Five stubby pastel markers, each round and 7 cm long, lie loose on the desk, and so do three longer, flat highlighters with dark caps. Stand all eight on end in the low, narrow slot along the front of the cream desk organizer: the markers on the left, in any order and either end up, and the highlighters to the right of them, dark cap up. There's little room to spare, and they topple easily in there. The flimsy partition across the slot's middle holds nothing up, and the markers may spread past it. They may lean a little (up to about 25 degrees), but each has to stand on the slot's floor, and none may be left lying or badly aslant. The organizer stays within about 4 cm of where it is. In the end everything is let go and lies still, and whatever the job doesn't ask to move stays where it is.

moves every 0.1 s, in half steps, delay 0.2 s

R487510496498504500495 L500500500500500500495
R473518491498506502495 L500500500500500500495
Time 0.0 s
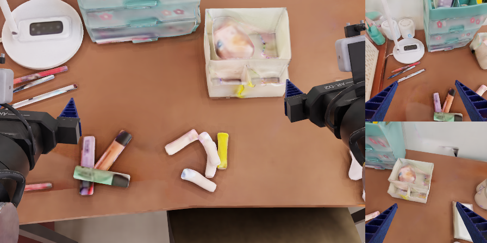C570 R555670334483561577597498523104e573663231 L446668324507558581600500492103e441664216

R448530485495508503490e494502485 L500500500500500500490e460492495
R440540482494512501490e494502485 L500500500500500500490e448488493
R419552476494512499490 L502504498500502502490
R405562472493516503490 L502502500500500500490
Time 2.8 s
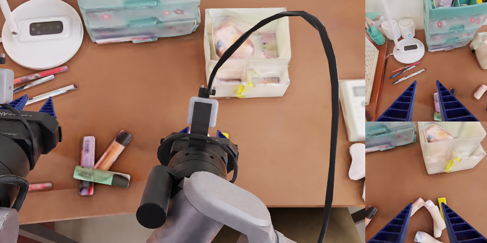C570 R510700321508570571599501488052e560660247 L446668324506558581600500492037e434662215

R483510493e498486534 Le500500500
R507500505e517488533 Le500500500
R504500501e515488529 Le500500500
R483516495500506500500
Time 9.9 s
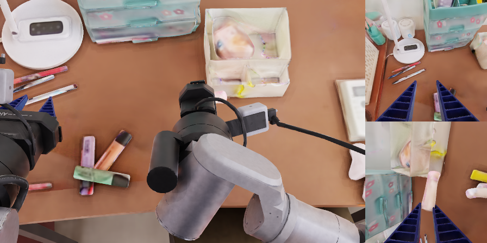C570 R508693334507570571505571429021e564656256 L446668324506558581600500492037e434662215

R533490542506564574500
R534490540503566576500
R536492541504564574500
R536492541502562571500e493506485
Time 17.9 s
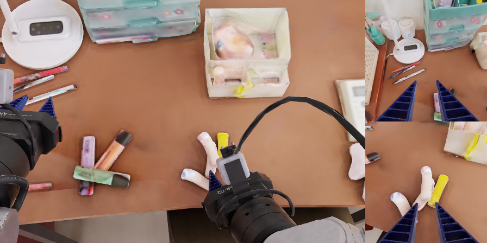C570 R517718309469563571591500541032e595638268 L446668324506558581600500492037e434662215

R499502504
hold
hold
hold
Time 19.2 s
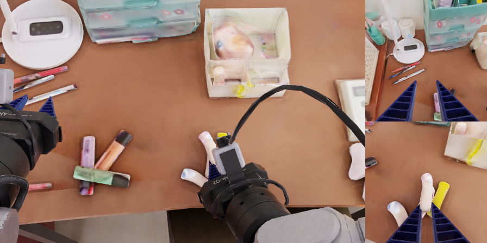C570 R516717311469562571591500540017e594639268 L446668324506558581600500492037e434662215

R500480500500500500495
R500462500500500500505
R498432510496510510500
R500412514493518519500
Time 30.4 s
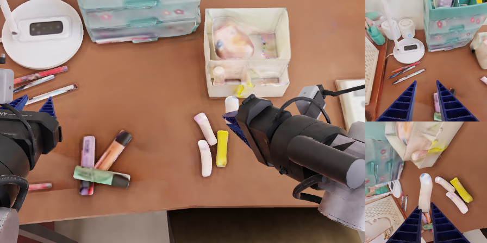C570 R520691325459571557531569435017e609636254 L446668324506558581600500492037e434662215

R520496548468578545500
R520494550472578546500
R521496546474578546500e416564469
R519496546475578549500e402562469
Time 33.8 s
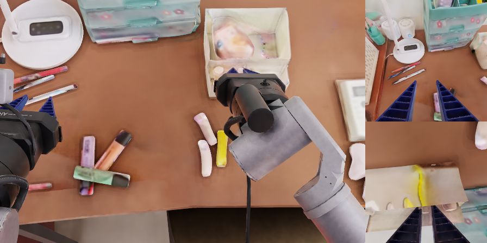C570 R528708354493575565400492498021e570659249 L446668324506558581600500492037e434662215

hold
hold
hold
hold
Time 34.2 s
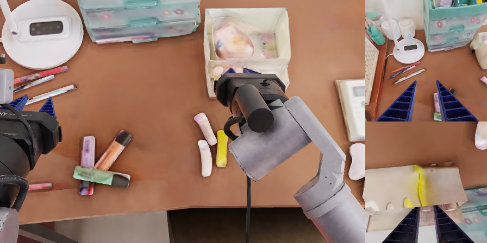C570 R528708354493575565400492498024e571659249 L446668324506558581600500492037e434662215

R500484500
R500466500
R497450493502486488500
R494444485504474478500e543484524
R487470469507454461500e556482518
R481494456509438445500
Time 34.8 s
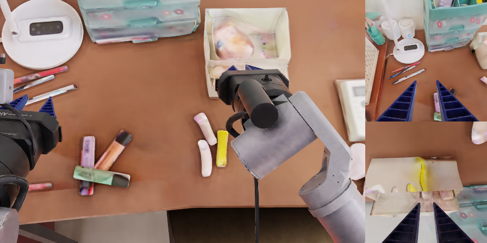C570 R528700352493576565401500489024e575657251 L446668324506558581600500492037e434662215

R481510446508434442500
R481510446508430441500
R480508448508430439500
R479508448508430439500e524482512
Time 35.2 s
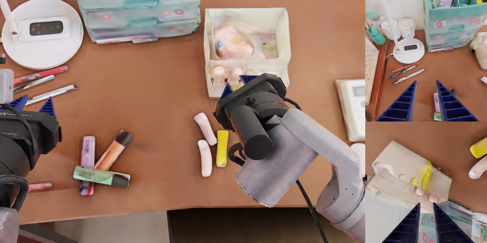C570 R525700343494575566421537451024e584654254 L446668324506558581600500492037e434662215

R479508448508430439500e516486513
R483510446508432439500
R482508448508432439500
R480508448508432439500
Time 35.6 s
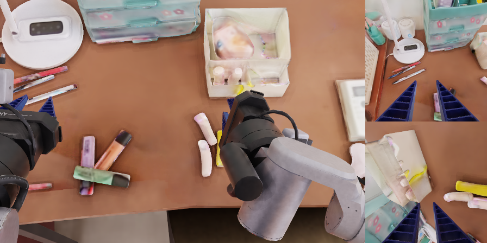C570 R521703330494574567489566426024e590648258 L446668324506558581600500492037e434662215

R480508448508432439500
R480510448509432437500e484490524
R480510448509434437500e474496522
R479508446508434439500
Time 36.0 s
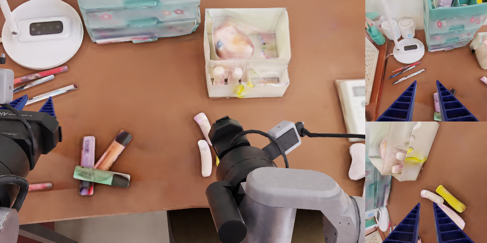C570 R518705319494573568557559442024e589644265 L446668324506558581600500492037e434662215

R480506450508436441500
R480508452506440442500
R482508460506448450500
R487506469507458461500e468502509
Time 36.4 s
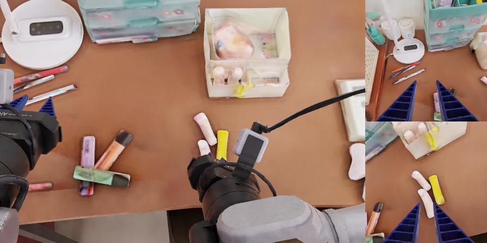C570 R515708309495572569593530477024e584643270 L446668324506558581600500492037e434662215

R492504476503470470500e477506502
R493502483501478480500
R495500493502488490500
hold
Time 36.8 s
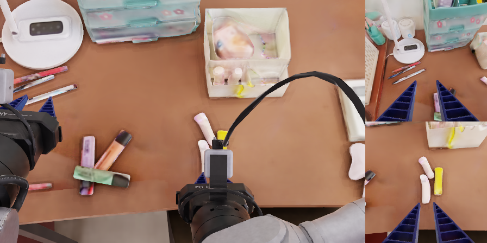C570 R513709302494571570600502507024e577642272 L446668324506558581600500492037e434662215

hold
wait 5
R499514504500502498509
R499528506500502498509
R499542506500502500505
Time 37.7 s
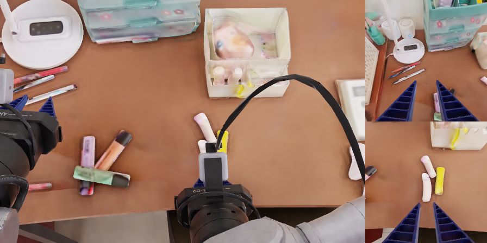C570 R512710302495571570600500508028e576643272 L446668324506558581600500492037e434662215

R501550504
R503548509
R502542514
R501526520
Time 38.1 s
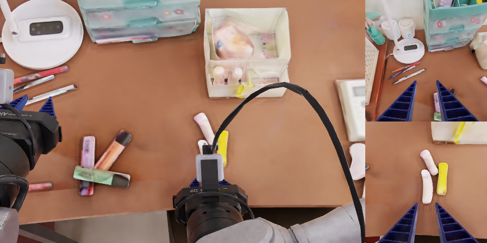C570 R512718303495571570600500507032e575644271 L446668324506558581600500492037e434662215

R500512522e501506494
R500502514e503506494
R501502504
hold
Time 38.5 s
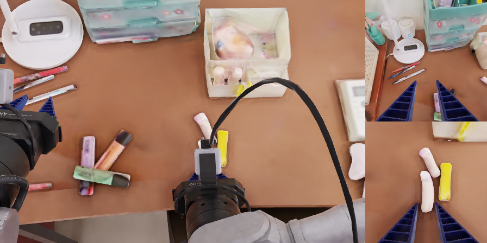C570 R512722308495571570600500507032e574645270 L446668324506558581600500492037e434662215

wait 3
R500500500500502500495
R500500500500502500495
R500500498500500502490
R500500498500500500490
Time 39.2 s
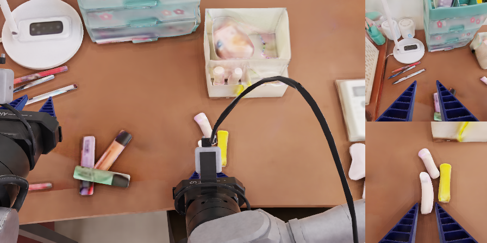C570 R512722308496571570600500506028e574645270 L446668324506558581600500492037e434662215

R500500500500500500490
R500500500500500500490
R500500500500500500491
R500500500500500500495
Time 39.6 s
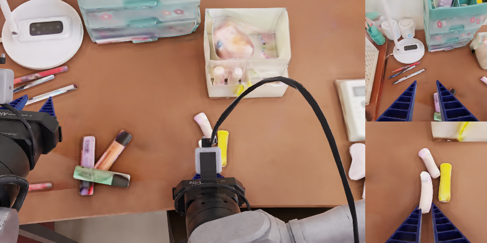C570 R512722308495571570600500506018e574646270 L446668324506558581600500492037e434662215

R500500500500500500495
R500482500500500500495
R500464500500500500505
R499434506501504504500
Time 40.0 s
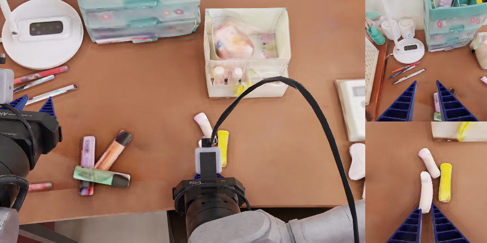C570 R512722307496571570600500506017e575645270 L446668324506558581600500492037e434662215

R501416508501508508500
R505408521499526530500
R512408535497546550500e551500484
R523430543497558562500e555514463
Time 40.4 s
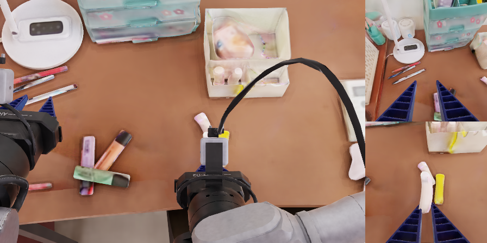C570 R513706309496571570599510496017e579643271 L446668324506558581600500492037e434662215

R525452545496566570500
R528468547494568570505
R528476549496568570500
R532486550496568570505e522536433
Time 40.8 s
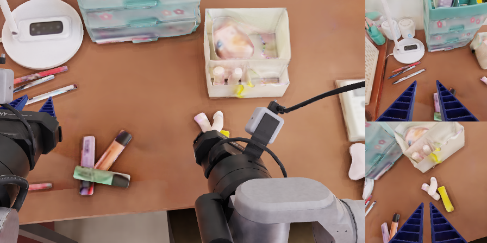C570 R517694319494571571570554453011e588645265 L446668324506558581600500492037e434662215

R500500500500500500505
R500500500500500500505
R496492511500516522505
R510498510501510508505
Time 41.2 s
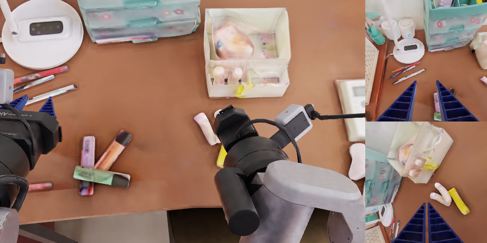C570 R519692323492570571544566440004e591648258 L446668324506558581600500492037e434662215

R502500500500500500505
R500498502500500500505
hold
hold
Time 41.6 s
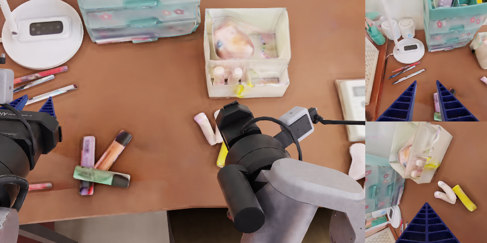C570 R520692324492570571539568438000e591649258 L446668324506558581600500492037e434662215

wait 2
R499508494502494488535
R500516488504486474535
R496528477505476458523
R495536473505470446505
R492544466503466434500
R494550464501462425500e431516513
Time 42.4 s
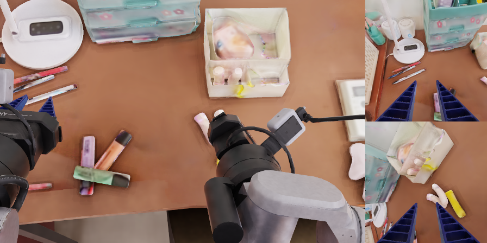C570 R520697320501568573567554449034e585649260 L446668324506558581600500492037e434662215

R493544468499466433500e437516501
R499540471497474445500
R499528482497480459500
R498520486497486471500
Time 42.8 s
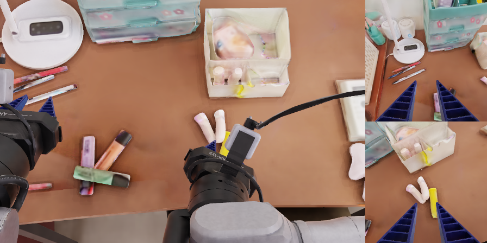C570 R519707313516564575594513469034e574651263 L446668324506558581600500492037e434662215

R499508492498492486500e485508491
Re498508489
hold
hold
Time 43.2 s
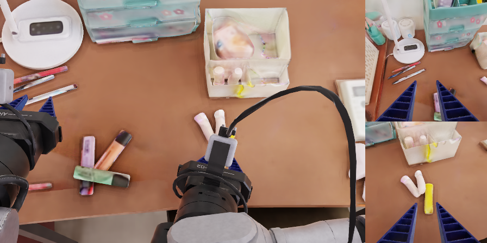C570 R519709312519563575597500475034e569652263 L446668324506558581600500492037e434662215

hold
R500518502500502500500
R503534505500504500500
R509546506500506500500
R509550506500508500500
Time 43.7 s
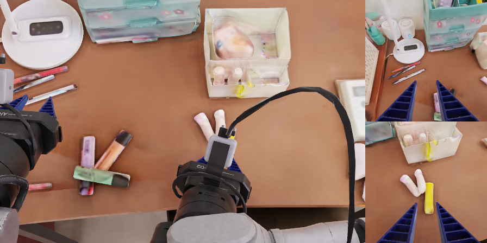C570 R519711312520563575597500475034e568653262 L446668324506558581600500492037e434662215

R507544505500506498500e486514477
R507536505500504498500e489514480
R506522501
R504506501
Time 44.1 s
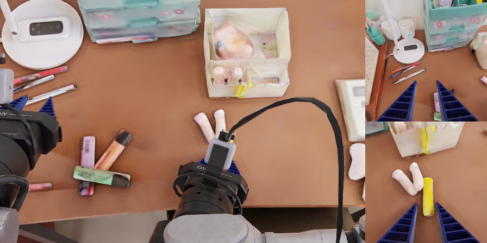C570 R520720314522563575596500471034e566655259 L446668324506558581600500492037e434662215

hold
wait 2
R500500500500500500492
R500500500500500500492
R500500500500500500484
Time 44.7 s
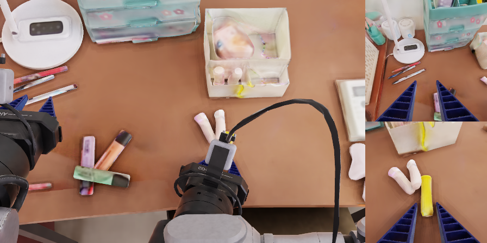C570 R520722314523563574595500470031e566655258 L446668324506558581600500492037e434662215

R500500500500500500484
R500500500500500500486
R500500500500500500488
R500500500500500500493
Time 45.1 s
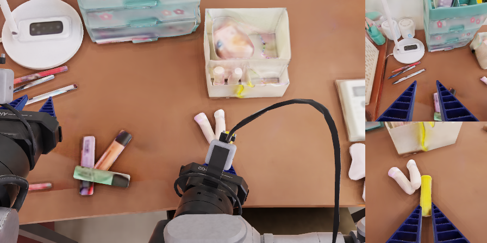C570 R520722314523563574595500470017e566655258 L446668324506558581600500492037e434662215

R500500500500500500493
R515496486500500500493
R527492474
R525468474
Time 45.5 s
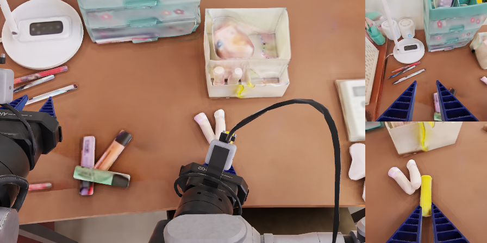C570 R521721313523563574595500470017e567655258 L446668324506558581600500492037e434662215

R515444482
R505416495501502506490e519500495
R499398504503504509490e511508482
R504412523507526540490
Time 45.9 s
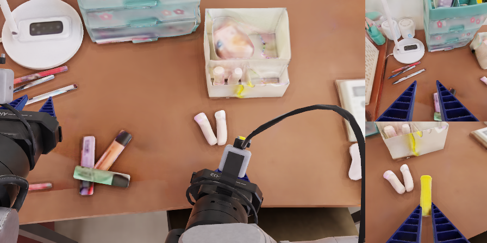C570 R525710309523563574595501470017e573655256 L446668324506558581600500492037e434662215

R509430540511546569490
R518450550511554577490e522520445
R514468549512556581490e508526430
R521484546509562581490
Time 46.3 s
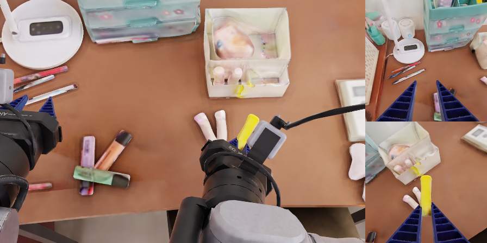C570 R526694317517565574575541447017e577657250 L446668324506558581600500492037e434662215

R520486550507560580490
R518492550505560580490
R522496550501562577490
R520498550499562577490
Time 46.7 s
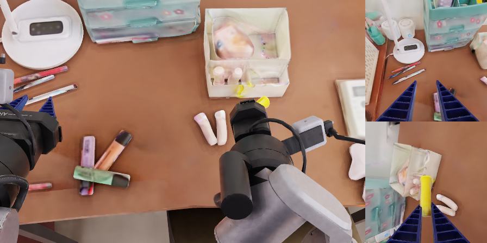C570 R529690328508569572508572431017e576661239 L446668324506558581600500492037e434662215

R520498552499564579490e475506492
R520500550495564578490e475502504
R518496552493562574490
R516494551491564574490
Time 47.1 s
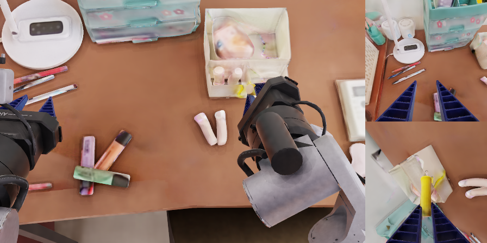C570 R533690339499573569437553443017e569663236 L446668324506558581600500492037e434662215

R516496551490564573490
R513494545492554561490e488492533
R506496523495524528490e518494525 Le500500500
R505496521496520524490
